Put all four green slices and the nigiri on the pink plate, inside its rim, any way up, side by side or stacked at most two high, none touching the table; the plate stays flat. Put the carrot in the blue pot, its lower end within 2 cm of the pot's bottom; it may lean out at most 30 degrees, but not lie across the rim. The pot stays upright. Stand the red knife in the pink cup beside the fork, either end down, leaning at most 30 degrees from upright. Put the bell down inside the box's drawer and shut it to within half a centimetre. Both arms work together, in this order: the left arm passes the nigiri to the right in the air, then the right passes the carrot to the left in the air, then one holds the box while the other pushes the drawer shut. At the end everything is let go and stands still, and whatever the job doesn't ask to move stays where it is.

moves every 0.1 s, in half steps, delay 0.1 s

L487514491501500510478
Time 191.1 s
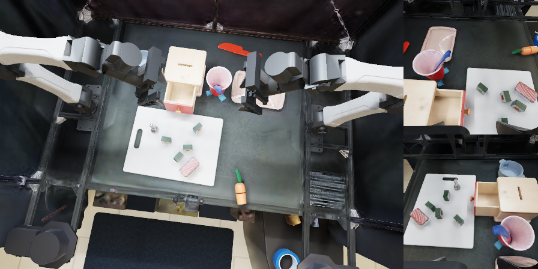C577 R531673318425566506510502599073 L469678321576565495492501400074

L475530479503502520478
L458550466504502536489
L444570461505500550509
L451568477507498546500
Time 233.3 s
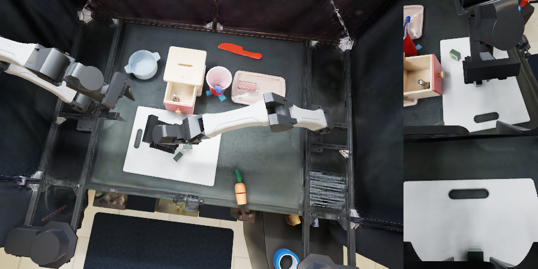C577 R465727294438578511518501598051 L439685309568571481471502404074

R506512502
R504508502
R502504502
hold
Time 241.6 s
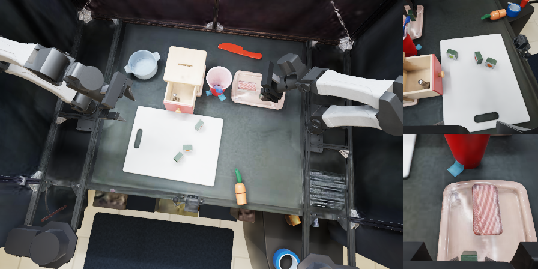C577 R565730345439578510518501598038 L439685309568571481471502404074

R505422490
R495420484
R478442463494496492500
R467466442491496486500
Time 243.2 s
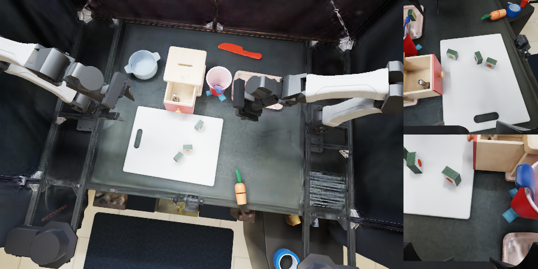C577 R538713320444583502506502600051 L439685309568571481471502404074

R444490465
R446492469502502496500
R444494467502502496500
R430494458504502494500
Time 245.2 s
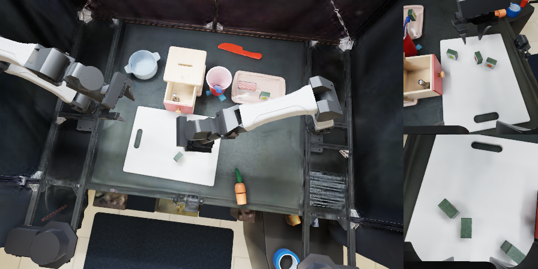C577 R498715291450586497497502600051 L439685309568571481471502404074

R488514493504500494500
R489516491504500494500
R494514494504500494500
R500512496504500494500
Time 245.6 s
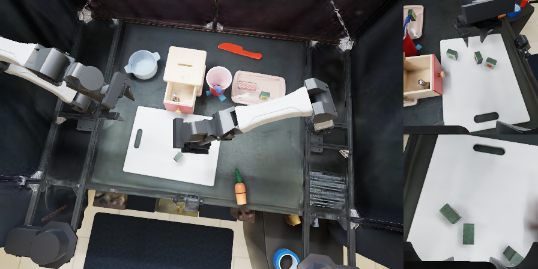C577 R495715290450586497496502600051 L439685309568571481471502404074

R502510500504502494500
R502510500504502494500
R502510500504502494500
R502510500504500494500
R502510500504500494500
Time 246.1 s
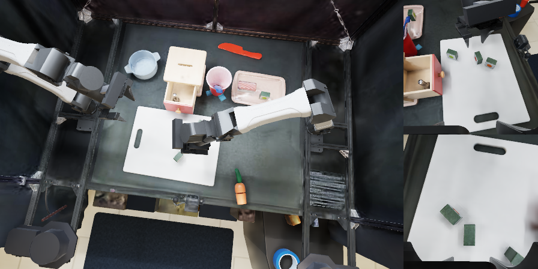C577 R495716289450587497497502600051 L439685309568571481471502404074

R504508502
R502504502
hold
hold
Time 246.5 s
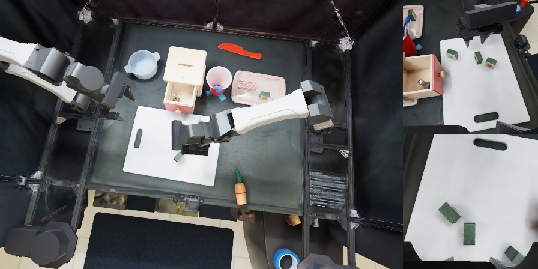C577 R496717289453588498497500600051 L439685309568571481471502404074

hold
hold
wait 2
R490516497
R482530495
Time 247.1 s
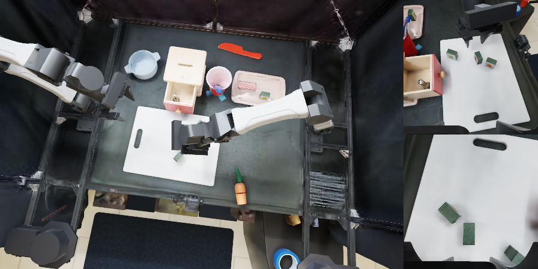C577 R495717290453588498497500600051 L439685309568571481471502404074

R476538495
R476536493
R476524493
R474512493498500508500
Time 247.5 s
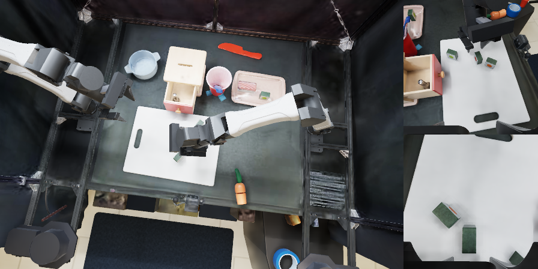C577 R494725289456590499497500600051 L439685309568571481471502404074

R472506494499500510500
R474506493499500510500
R478510495498500508500
R480512495498500506500
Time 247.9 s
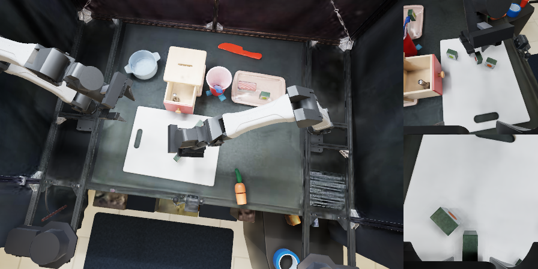C577 R492726289455589499497500600051 L439685309568571481471502404074

R482510495
R484506497
R486500497
R488494497498500506500
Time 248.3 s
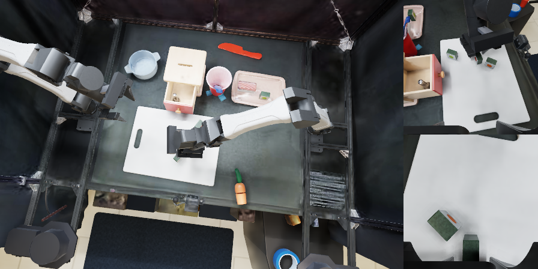C577 R491729289455589499497500600051 L439685309568571481471502404074

R488494497498500506500
R488494497498500506500
R488494497498500506500
R490494497
R494496498
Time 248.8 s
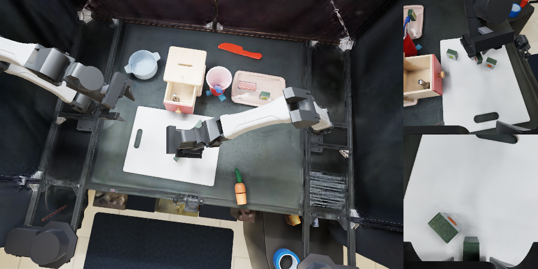C577 R490728288453588499497500600051 L439685309568571481471502404074

R496496498
hold
hold
hold
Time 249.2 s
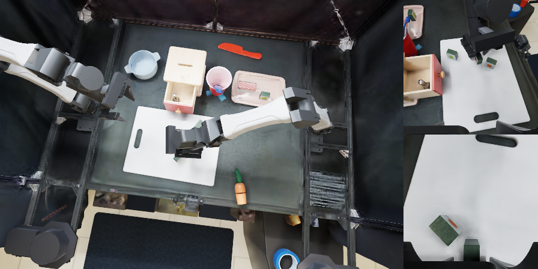C577 R490728288452588498497500600051 L439685309568571481471502404074

R502500500500500500460
R502500500500500500460
R502500500500500500462
R502500500500500500482
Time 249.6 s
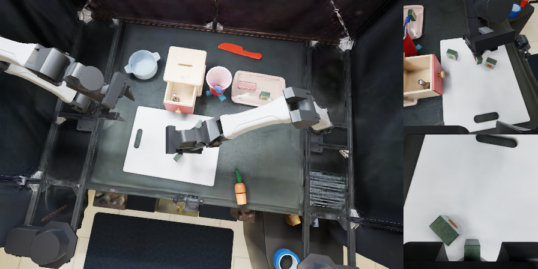C577 R489728288452588498497500600018 L439685309568571481471502404074

R502500500500500500483
R502500500500500500483
hold
R514472503
R528446506
R551416515
R569388524500502500490
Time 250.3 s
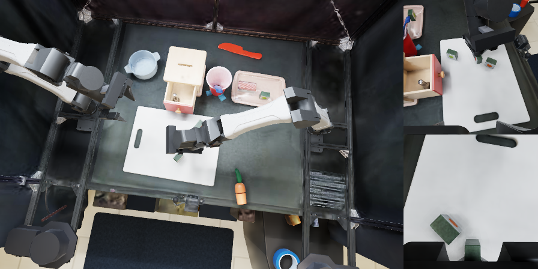C577 R490726288452588498497500600018 L439685309568571481471502404074

R578400542500504500490
R581428558
R584466563502506492490
R586492575501506488490
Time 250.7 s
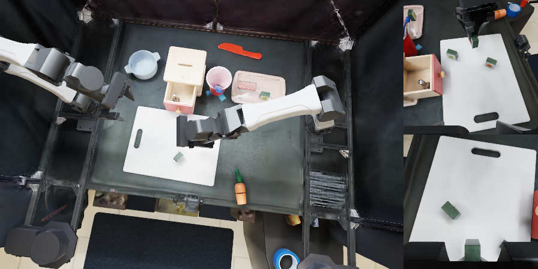C577 R499711292448585498498501600018 L439685309568571481471502404074

R584498575501506490490
R586492573502504494490
R561484553
R553480551500500500490
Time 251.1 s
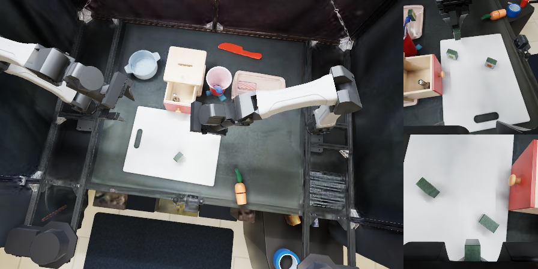C577 R512711303453588502503500600018 L439685309568571481471502404074

R555484553
R572492564498500498490
R559492553
R557490551500500500490
